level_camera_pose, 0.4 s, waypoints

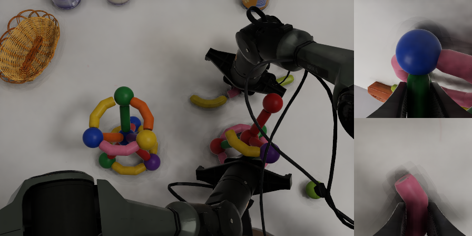R 122 789 371, -2 99 10, 87 7 -49, 16. L 134 758 204, 40 68 61, -91 37 18, 17. Camera 805, -1 93 36, 100 1 0
R531697343498599510587507451016 L533689301540568561409537518017

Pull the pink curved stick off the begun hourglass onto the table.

R531697343498599510587506451003 L533689301540568562409536519004
